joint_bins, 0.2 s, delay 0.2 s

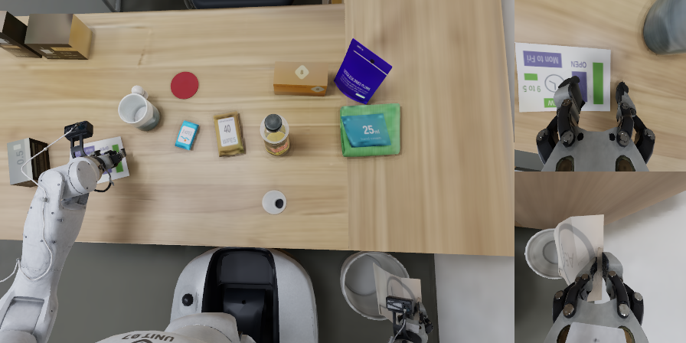R joints -124 -79 126 -65 -109 -3 -17, 43 -589 -131, 59 -46 -67, 0 -82 57, 8. L joints 68 -65 -74 -84 60 27 -64, 487 342 32, 43 12 -89, 27 -96 1, 60. Camera 305 -200 936, 14 10 -98, 1 -99 -10

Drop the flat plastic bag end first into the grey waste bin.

136 131 126 145 126 132 121 0 128 128 128 128 128 128 128 128
